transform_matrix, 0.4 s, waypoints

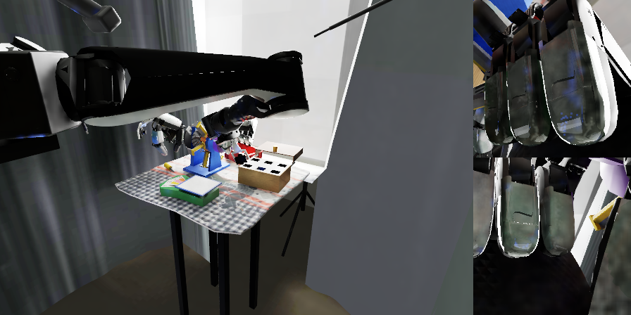R 498 -31 109, 15 87 -48, -96 2 -27, 22, tips 52 97 65, 58 52 72, 21 78 1, 33 77 -15, 45 76 -30. L 425 194 69, -8 -52 -85, 99 -14 0, 30, tips 28 -108 69, 31 -56 76, 12 -85 1, 27 -83 -11, 43 -81 -24. Camera -200 -564 416, 75 55 -37, 59 -81 0
right matrix: 0.219 -0.964 0.151 0.498 -0.501 0.022 0.865 -0.031 -0.837 -0.265 -0.478 0.109; gripper: 0.022; thumb: 0.052 0.097 0.065; index: 0.058 0.052 0.072; middle: 0.021 0.078 0.001; ring: 0.033 0.077 -0.015; little: 0.045 0.076 -0.030
left matrix: 0.115 0.991 -0.075 0.425 0.845 -0.137 -0.518 0.194 -0.523 -0.004 -0.852 0.069; gripper: 0.030; thumb: 0.028 -0.108 0.069; index: 0.031 -0.056 0.076; middle: 0.012 -0.085 0.001; ring: 0.027 -0.083 -0.011; little: 0.043 -0.081 -0.024

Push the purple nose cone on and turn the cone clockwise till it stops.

right matrix: 0.221 -0.964 0.148 0.498 -0.501 0.017 0.865 -0.017 -0.836 -0.265 -0.480 0.110; gripper: 0.000
left matrix: 0.115 0.990 -0.076 0.425 0.845 -0.138 -0.518 0.194 -0.523 -0.004 -0.852 0.069; gripper: 0.028
